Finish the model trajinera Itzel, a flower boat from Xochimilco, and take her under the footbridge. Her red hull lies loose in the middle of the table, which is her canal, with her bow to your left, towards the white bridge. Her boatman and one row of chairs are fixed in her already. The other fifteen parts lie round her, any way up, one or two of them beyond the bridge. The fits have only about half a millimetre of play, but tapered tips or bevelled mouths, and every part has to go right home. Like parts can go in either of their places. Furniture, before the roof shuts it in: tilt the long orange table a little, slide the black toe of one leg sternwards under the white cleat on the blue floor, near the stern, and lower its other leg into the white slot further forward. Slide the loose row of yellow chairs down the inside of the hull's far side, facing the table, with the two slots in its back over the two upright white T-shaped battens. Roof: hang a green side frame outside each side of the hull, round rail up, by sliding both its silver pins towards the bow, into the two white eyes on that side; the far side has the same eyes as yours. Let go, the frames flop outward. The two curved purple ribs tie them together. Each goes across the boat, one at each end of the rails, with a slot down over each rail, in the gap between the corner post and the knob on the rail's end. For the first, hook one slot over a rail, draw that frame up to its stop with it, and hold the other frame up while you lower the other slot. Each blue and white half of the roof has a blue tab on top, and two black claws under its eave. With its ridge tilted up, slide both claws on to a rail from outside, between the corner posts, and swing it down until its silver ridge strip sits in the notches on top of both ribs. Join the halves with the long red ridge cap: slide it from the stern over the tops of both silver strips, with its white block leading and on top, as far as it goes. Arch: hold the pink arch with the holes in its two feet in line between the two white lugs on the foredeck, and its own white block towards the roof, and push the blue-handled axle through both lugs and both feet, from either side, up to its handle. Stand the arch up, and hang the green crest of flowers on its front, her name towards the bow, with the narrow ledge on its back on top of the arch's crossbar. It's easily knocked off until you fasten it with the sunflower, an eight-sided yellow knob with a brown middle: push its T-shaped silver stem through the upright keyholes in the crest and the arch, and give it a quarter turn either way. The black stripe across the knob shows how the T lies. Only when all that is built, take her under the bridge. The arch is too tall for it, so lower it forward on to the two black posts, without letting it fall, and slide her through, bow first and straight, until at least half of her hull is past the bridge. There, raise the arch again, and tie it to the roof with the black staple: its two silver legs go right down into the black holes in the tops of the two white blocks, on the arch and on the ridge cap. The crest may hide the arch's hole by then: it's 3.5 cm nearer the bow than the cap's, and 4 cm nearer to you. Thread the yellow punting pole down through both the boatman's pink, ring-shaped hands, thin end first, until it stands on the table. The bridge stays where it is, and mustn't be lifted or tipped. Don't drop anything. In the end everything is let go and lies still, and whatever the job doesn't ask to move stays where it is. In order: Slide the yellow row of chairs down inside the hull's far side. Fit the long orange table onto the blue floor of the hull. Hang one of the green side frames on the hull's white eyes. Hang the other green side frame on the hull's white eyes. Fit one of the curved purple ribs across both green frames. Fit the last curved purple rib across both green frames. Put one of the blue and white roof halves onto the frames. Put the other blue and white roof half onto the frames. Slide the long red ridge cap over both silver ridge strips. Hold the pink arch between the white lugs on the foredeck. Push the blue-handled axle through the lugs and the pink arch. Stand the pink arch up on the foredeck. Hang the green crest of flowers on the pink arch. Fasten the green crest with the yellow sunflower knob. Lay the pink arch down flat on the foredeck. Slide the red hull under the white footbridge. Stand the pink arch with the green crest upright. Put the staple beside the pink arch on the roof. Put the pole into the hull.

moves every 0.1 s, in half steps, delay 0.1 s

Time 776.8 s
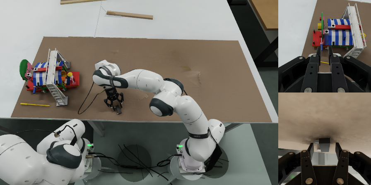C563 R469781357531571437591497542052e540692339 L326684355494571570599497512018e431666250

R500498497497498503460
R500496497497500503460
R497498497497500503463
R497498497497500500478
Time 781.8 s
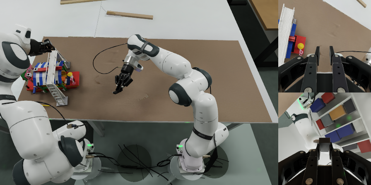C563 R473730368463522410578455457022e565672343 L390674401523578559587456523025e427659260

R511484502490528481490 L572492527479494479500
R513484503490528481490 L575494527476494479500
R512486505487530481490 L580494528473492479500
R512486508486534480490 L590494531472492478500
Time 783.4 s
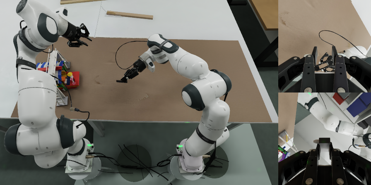C563 R479722381428514432540429443022e577660333 L436677416544585529567447553033e420650281

R519504512486526482490 L573502517474494493500
R521504513486528482490 L573508514473494495500
R522506514487530481490 L573512511473494495500
R525506520485532481490 L581518511470494495500
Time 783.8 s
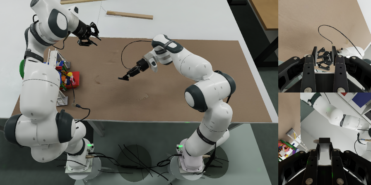C563 R481722386421514440529423443022e580658330 L449679419547585521563450560033e418649287

R522504511486526482490 L564514509474494499500e471494557
R523504513486528482490 L563520505476494500500
R524506516485530481490 L561528503479494503500
R525506520483532480490 L568538504479494503500
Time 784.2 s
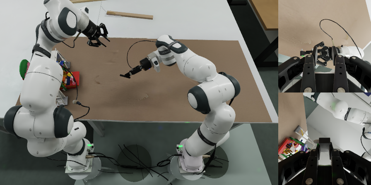C563 R484722390415515449518418445022e582656327 L460682419550586512560455566033e416648293

R523506510485526484490 L554532505483494504500
R525506511485526484490 L547542499489494506505
R525508514485528484490 L542550492492496506505
R525508520483532483490 L544564483496496507505
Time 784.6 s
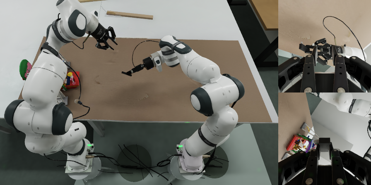C563 R486722395411517458507414449022e584654323 L470688418551586506559459570035e415648297

R523508513485526484490 L533558484496494507500
R525506511485528484490 L534564479498494506500
R526508515483530483490 L534566477499494504500
R529508518482532481490 L538574472500494506500
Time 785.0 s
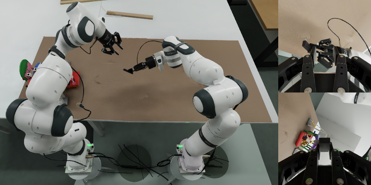C563 R489722400407520468496411455022e586652320 L477697416550586504560461570038e416648296

R526508510485526484490 L528556474502494504500
R529508512485528484490 L526552477502494504500
R529508515483530483490 L520546483502494504500
R529510518483532483490 L519544485502494504500
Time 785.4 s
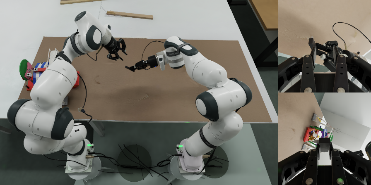C563 R491722404405524479486409462022e588651317 L483706414550587504560462570038e417648295

R525508508486524485490 L513534488500494503500
R523508504488522487490 L511530491500494503500
R522510506488522487490 L508524494
R520512504488522487490 L510522495
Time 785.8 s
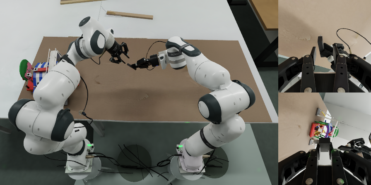C563 R494722408405528487477408469022e589650314 L486712412550587505560462571038e418648294

R518510500489520488490 L510520495
R512510492492514491490 L510518498
R508510488495510493490 L510518498
R505510486497506495490 L510518498
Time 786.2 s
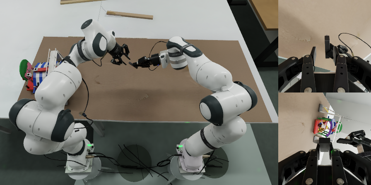C563 R496722411405530493473407474022e590650312 L487715412549587505560462571038e418648294

R503512484497506495490 L511518499
R503512484497506495490 L508514499
R503512484497506495490 L507508501
R503508484498504496490 L504504501
